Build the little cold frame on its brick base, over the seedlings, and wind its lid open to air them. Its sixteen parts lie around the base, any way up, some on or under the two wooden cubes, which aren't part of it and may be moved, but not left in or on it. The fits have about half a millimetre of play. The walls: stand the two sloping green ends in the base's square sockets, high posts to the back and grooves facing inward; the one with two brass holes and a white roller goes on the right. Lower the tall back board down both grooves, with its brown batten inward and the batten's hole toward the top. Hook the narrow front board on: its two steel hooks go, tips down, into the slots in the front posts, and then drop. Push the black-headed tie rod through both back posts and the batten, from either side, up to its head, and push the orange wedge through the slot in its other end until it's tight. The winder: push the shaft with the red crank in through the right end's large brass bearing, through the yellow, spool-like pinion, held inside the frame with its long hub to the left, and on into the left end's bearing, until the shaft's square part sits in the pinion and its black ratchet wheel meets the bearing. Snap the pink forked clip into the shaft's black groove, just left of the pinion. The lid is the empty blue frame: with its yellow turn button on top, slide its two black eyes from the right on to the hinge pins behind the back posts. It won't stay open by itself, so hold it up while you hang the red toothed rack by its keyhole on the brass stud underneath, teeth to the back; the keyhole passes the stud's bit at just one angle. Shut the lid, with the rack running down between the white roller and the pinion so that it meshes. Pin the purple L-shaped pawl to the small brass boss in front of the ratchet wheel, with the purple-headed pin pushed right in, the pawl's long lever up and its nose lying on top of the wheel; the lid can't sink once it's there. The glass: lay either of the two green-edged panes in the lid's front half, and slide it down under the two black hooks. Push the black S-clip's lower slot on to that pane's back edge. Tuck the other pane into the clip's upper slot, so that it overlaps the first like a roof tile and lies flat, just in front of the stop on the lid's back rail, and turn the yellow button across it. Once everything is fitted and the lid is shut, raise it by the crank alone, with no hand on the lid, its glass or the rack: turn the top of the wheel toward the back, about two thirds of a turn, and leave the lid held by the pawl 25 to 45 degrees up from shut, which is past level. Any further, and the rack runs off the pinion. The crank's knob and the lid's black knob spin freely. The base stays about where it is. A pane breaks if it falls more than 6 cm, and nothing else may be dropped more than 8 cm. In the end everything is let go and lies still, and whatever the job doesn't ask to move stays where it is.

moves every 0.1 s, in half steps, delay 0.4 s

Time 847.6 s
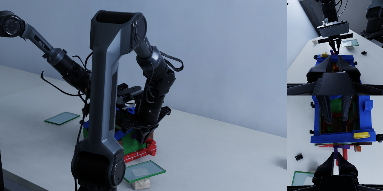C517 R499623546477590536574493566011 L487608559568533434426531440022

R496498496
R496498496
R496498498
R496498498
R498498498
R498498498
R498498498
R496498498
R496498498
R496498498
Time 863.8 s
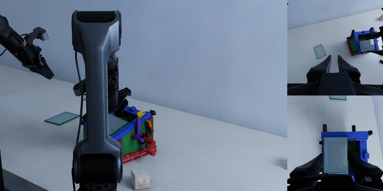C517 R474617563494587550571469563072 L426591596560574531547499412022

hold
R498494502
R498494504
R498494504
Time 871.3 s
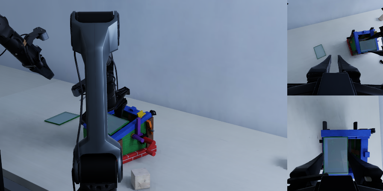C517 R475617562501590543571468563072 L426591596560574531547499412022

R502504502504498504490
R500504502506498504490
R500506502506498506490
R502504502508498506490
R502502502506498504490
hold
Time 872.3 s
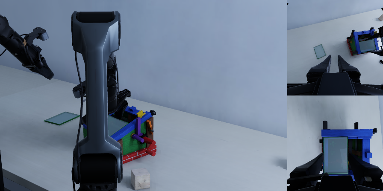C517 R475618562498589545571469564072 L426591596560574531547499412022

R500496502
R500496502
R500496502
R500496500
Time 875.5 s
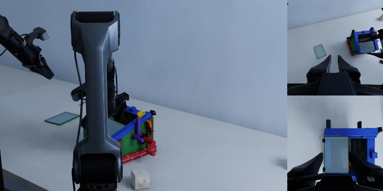C517 R473620560497589546571470563079 L426591596560574531547499412022

R498496502
R498496500
R498496500
hold
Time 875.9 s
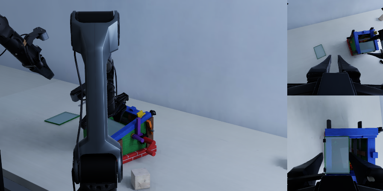C517 R473620560497589546571469563079 L426591596560574531547499412022

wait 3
R500498500500500500507 L512502501506506500538
R502498500500500500507 L526502499514512503538
R506488496 L557502489522522499523
R508480492 L581502480530530495505
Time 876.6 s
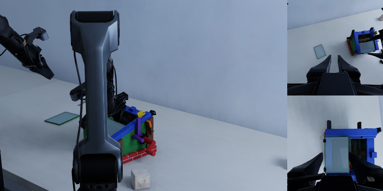C517 R473620560497588547571469563079 L426591596560574531547499412022

R517462483500506502500 L608502453525534483500
R527450471500514506500 L623502432519534477500
R550436460505530512500 L621510404507532472500
R568430451509542518500 L612518385495530470500
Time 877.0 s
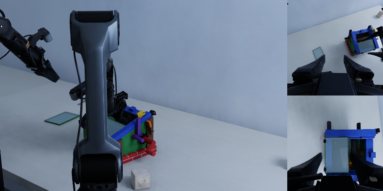C517 R473618560497588548571468563085 L431591594563572530539505408059

R589426442517560529500 L594530372487530473500
R605426435520572535500 L583540364483532477500
R610434423524580541500 L565554359485536485500
R610442417524584543500 L551566352488540489500
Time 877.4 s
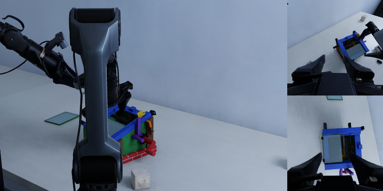C517 R476610557498586551574467558085 L448592585574562525522512403060

R594458418522578541500 L533578353494546496500
R582470424520572539500 L521586355498548500500
R555486439515554531500 L507596362502552506500
R536494454509540524500 L496606368504552510500
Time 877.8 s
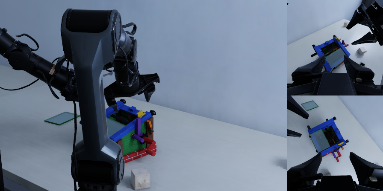C517 R495595546507578562596477517085 L465599560585553503502502400060

R517500473503522516500 L489606389503546514500
R507504486500512510500 L488600407503538514500
R500506494498504506500 L493574440502526510500
R500506496 L496556460500516508500
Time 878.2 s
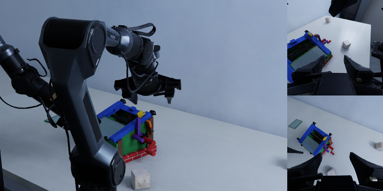C517 R508590534518572567598495479085 L468614537581555479474502403060

R500506496 L501528480498508504500
R500506496 L503512488
R500504496 L504502494
L502498496
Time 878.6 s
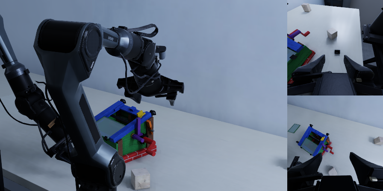C517 R510589532520572567596499472085 L466629524571562466456501410060

L502498496
L502500496
hold
hold
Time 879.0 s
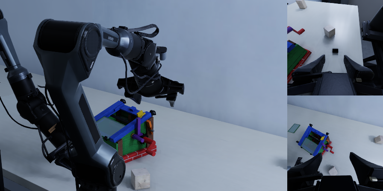C517 R510590531520572566596500471085 L466633522568564464453501412060

hold
hold
L506504498
L512510495
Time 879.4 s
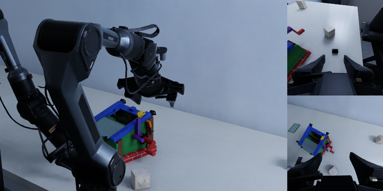C517 R510590531519573566596501471085 L466633521568563463453500412060

L523518487
L531524483498500498500
L531524483
L527522489
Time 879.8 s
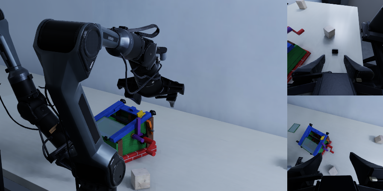C517 R510590531519573566596501471085 L467633521569563463453500412060

L520514493
L514510497
L508504498
L504502500
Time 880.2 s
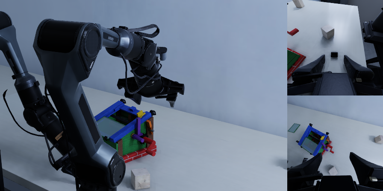C517 R510590531519573566596501471085 L471637518568562462452499412060

hold
hold
hold
L502500502502500500460
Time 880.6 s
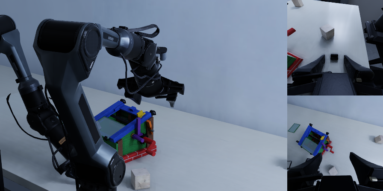C517 R510590531519573566596501471085 L473639517569562462452499412060

L502500504500500500460
L500500504500500500460
L498502504500498502474
L498500502500500500478
L498500502500500500478
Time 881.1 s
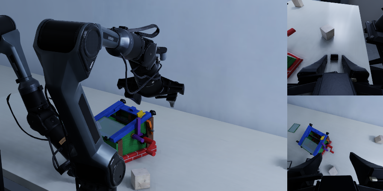C517 R510590531519573566596501471085 L474639517569562462453499412036

L500502502500500500478
L498502502
R510500494500506500500 L498494502
R521500487500510500500 L498486500
R541500472500522500500 L498468502
R556500457500530500500 L500450504502498500490
R565500447500534500500 L507428518502492502490
R567500441500536498500 L514414533502484502490
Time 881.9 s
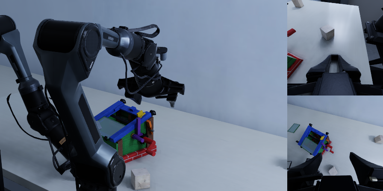C517 R511590531520573566596501470085 L474639517569562462453499412023

R553502448500528498500 L529400559500470504490
R538502458500522498500 L542388580500460504490
R519500473500512498500 L545388606500446510490
R507500484500506498500 L542390624501436514490
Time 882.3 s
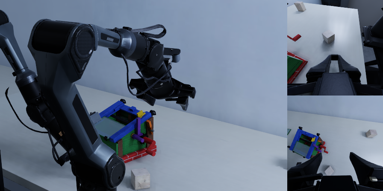C517 R520590525530573562589502455085 L474631518569562463454499411023

R502500490 L529410638499424524490
R500502492 L515430643494418532490
R500502492 L495464636484410541490
R498500494 L480488627480406547490
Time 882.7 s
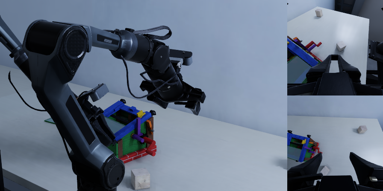C517 R526590519536573558584502446085 L481614530574564480475498403023

R500500496 L469524603478414549490
L460550582478422549490
L465554554482442539490
L472550537486458531490
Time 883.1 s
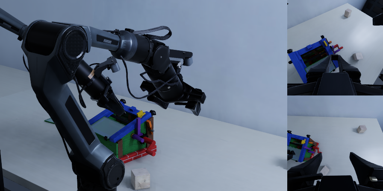C517 R526590519537573558584502445085 L484603552565575510520496402023

L483532519491476518490
L491518512496488508490
L496506506498494502490
L498502504
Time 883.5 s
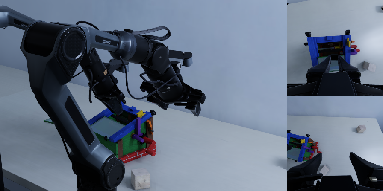C517 R526590518537573558583501445085 L480610564539589523558496418023

L498500504
L498500504
L498500504
L498500504
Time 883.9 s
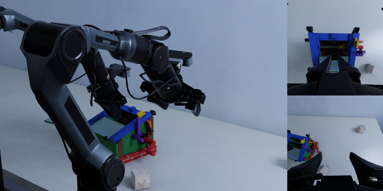C517 R526590518537573558583501445085 L478613565533592523563497422022

L498500504
hold
hold
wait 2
L498504500
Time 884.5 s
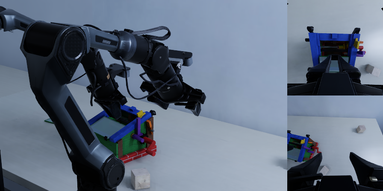C517 R526590518537573558583501445085 L478613566533592523564497423022

L498508502
L498510502500500502490
L500514502
L500514502
L502514502
L502512502
L504512502
L502510500
L502506500
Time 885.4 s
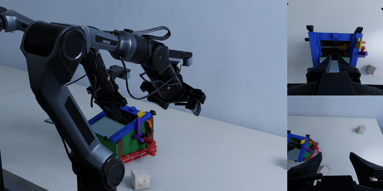C517 R526590518537572558583501445085 L478614566532592523564497423023

L502506500
L502506500
L502506500
L500506500
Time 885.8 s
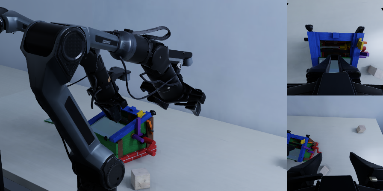C517 R526590518537572558583501445085 L478615566531592523564497423023

L500504500
L500504500
L500504500
L500504500
L498504496
L496504492
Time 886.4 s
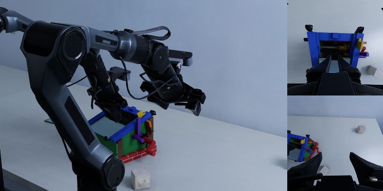C517 R526590518537572558583501445085 L478615566532592523564497423023

L494506490
L490508490
L488508491504500500490
L486510489
L485510487
L483512485
L485512487502502506490
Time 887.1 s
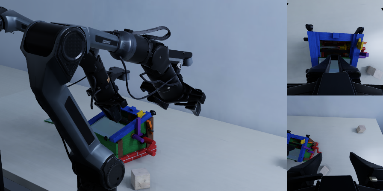C517 R526590518537572558583501445085 L478615566533591523565495424023

L486510489502502506490
L486510491502502506490
L486510491502502506490
L488510491502502506490
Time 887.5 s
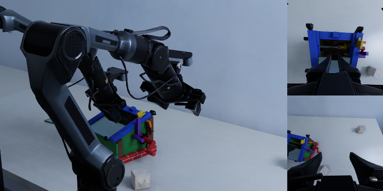C517 R526590518537572558583501445085 L478616566535590524565495424023

L488510491500502506490
L488508493500502506490
L490508496
L492506498
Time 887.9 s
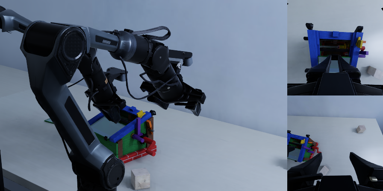C517 R526590518537572558583501445085 L478616566535590525565496424023

L494504498
L494504500
L496504500
L496504500
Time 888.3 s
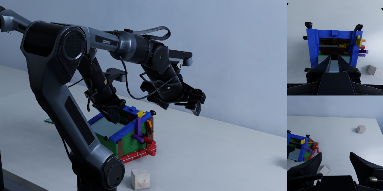C517 R526590518537572558583501445085 L477616565535590525564496423023

L496504500
L498502500
L498500502
L500500502500498500490
L500498502
L498494500500498500514
L496490498500498500510
L490476498500498500508
L496454500
L489436527498496492500
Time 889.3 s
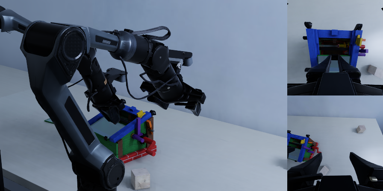C517 R526590518537572558583501445085 L477616565535590525564496423023

L484422551499494488500
L472426591499490486540
L462436626499488486540
L447454646498486490540
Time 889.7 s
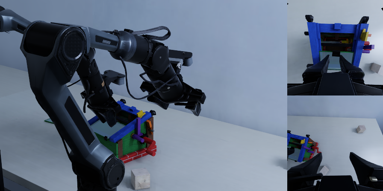C517 R526590518537572558583501445085 L473617564530592524565499424033

L439466651498486490533
L431482647498488492520
L425492643500488492507
L420510632498486496500
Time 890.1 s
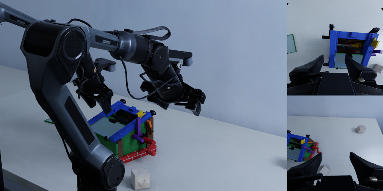C517 R526590518537572558583501445085 L465610577528593524569499427073

L416520626498486498500
L410534618496486500500
L407548612494486500500
L413556596494488502500
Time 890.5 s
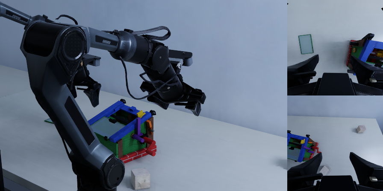C517 R526590518537572558583501445085 L449613599522595522575498433099

L424556582494488502500
L447540566496490500500
L467524553500492496500
L490504540504496494500
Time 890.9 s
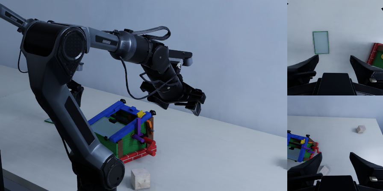C517 R526590518537572558583501445085 L431622615515598516580498440099

L504492532508498492500
L511486529510498492500
L513482527510498492500
L513482527508498492500
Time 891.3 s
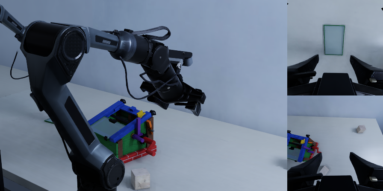C517 R526590518537572558583501445085 L420631621510599510583497444099

L513482527508498492500
L513484525508498492500
L509486518506498494500
L505490512504500496500
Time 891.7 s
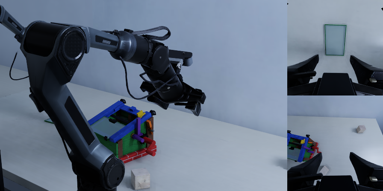C517 R526590518537572558583501445085 L419632622510599509583497444099

L504494506
L502496502
hold
hold
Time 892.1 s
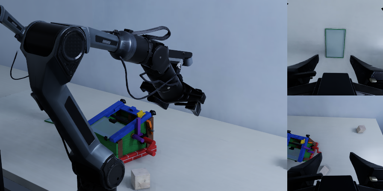C517 R526590518537572558583501445085 L420631624512599512583497445099

hold
L502506502500500500495
L502516504500500500495
L504530506
L504546508
L504550504
